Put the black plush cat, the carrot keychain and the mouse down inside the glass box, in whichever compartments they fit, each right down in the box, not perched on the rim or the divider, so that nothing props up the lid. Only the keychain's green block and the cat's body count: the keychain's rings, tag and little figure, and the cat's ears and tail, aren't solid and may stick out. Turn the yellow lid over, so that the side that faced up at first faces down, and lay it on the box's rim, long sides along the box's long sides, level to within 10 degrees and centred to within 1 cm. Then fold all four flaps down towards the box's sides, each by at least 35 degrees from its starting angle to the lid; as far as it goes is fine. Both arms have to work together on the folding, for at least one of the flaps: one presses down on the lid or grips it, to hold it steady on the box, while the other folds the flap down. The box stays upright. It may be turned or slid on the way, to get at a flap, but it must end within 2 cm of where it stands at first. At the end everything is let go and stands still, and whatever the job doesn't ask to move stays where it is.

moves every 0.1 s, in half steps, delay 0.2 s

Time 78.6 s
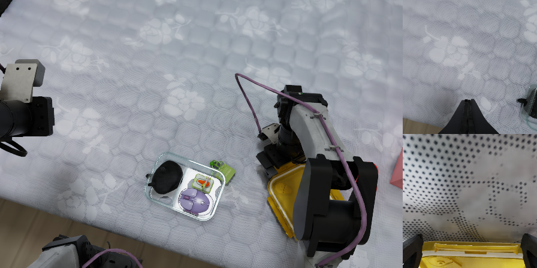C568 R556703309507597476590504544085 L426639319503587548600498498000

R497496510506500500500
R499496509506502500500
R501496508
R501496508
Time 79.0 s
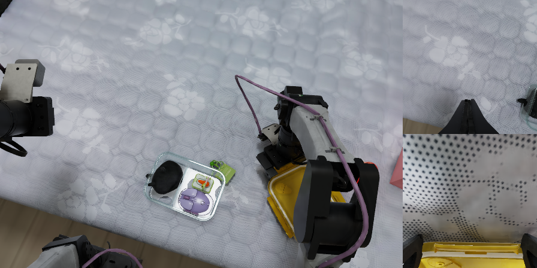C568 R556703309507597477590504544085 L426639319503587548600498498000

R499496509
R499496509
R499496509
R501496508
R499496509
R499496509
R499496509
R501496508
R501496508
R500496506
R500496504
R500496504
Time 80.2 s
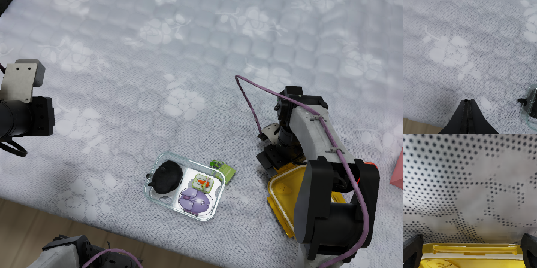C568 R556703309507597479590503544085 L426639319503587548600498498000

R499496503
R499496503
R498496501
R498496501
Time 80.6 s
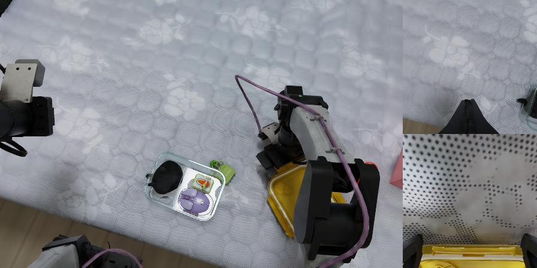C568 R556703309507598479590503544085 L426639319503587548600498498000

R498496501
R498496501
R500496500
R498496501
R500496500500500500495
R500496500500500500495
R500496500500500500490
R500496500500500500490
R500496500500500500490
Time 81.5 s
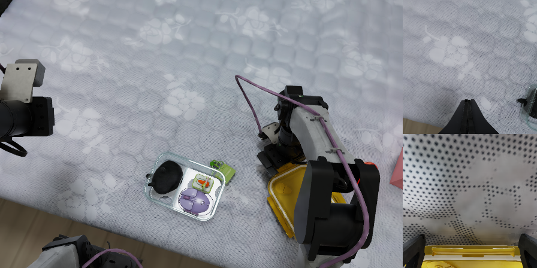C568 R556703310508598480590502544079 L426639319503587548600498498000

R500496500500500500490
R500496500500500500490
R500496500500500500490
R500496500500500500490
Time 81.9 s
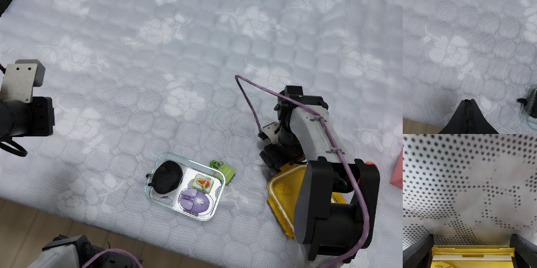C568 R556703310508598480590502544064 L426639318503587548600498498000

R500496500500500500495
R500496500500500500495
R500496500500500500495
R500496500498500501505
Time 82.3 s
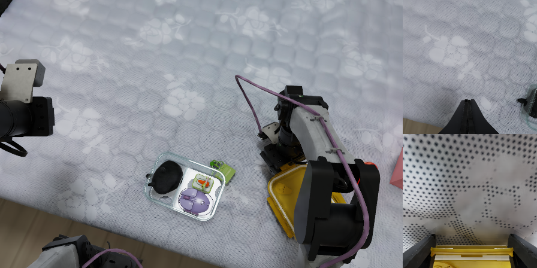C568 R556703310508598480590502544062 L426639318503587548600498498000

hold
hold
hold
hold
hold
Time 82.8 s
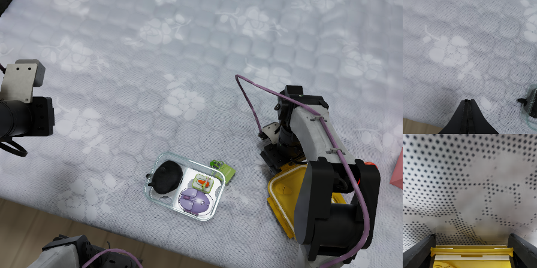C568 R556702310508598480590502544062 L426639318503587548600498498000

hold
R500504500
R501460491500500500508
R504414481
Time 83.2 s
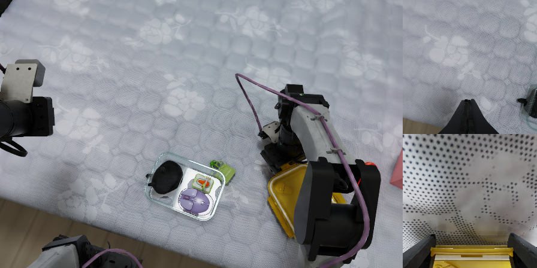C568 R556702310508598480590502544062 L426639318503587548600498498000

R506370476
R508344476
R507342474507498502500
R505352468507496502500
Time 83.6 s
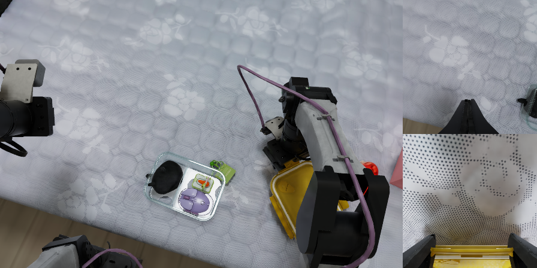C568 R556689309508598482590501544062 L426639318503587548600498498000

R494360468517492504500
R485362476528490506500
R470372483538488509500
R459378492542486510500
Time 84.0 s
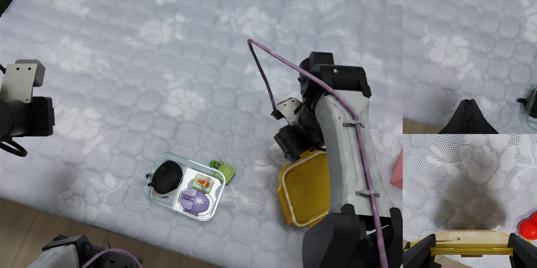C568 R556664308508599493589496545062 L426639318503588548600498498000

R443390502545482513500
R430396512547478517500
R412400516545476522500
R401400522546474525500
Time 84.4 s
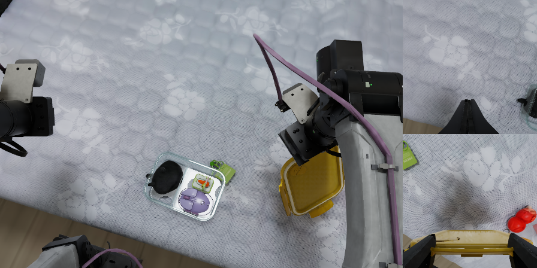C568 R553646305504599512588490547062 L426639318503588548600498498000

R385406524541472529500
R374412522538470533500
R379428524534474532500
R390442525528478530500
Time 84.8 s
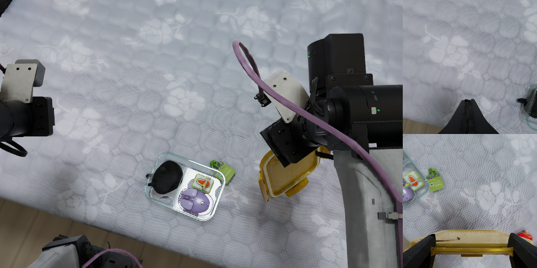C568 R536629305489594533581489558062 L426639318503588548600498498000

R398448525526482529500
R423454529522488524500
R421458530523486526500
R416462532523484526500
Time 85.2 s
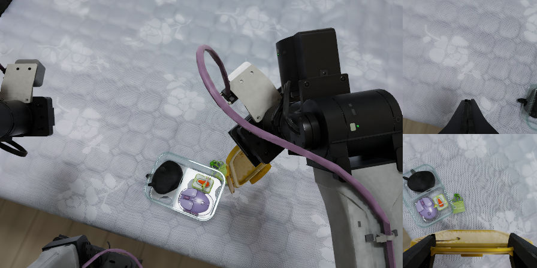C568 R520622305474588539574493566062 L426639318503588548600498498000

R399462532523482528500
R413466531522484524500
R413470531522484524500
R410474534521484526500
